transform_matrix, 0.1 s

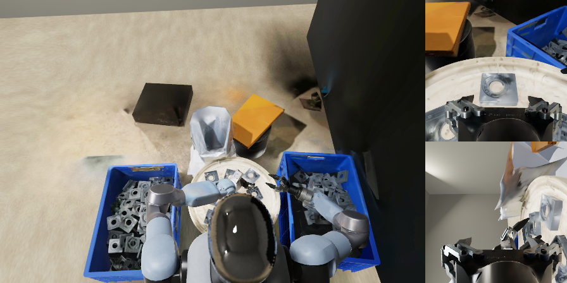R 496 -240 143, 49 87 0, 0 0 -100, 103. L 548 -151 46, 50 -50 -70, -70 -71 0, 100. Camera -100 46 1399, 57 0 -82, -3 -100 -3
right matrix: 0.871 -0.004 0.492 0.496 -0.492 0.002 0.871 -0.240 -0.004 -1.000 0.000 0.143; gripper: 0.103
left matrix: 0.500 -0.705 0.503 0.548 -0.495 -0.709 -0.502 -0.151 0.710 0.002 -0.704 0.046; gripper: 0.100

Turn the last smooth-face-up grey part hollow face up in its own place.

right matrix: 0.871 -0.004 0.491 0.496 -0.491 0.001 0.871 -0.240 -0.004 -1.000 -0.001 0.144
left matrix: 0.504 -0.700 0.506 0.568 -0.497 -0.714 -0.494 -0.166 0.707 -0.003 -0.707 0.017; gripper: 0.101
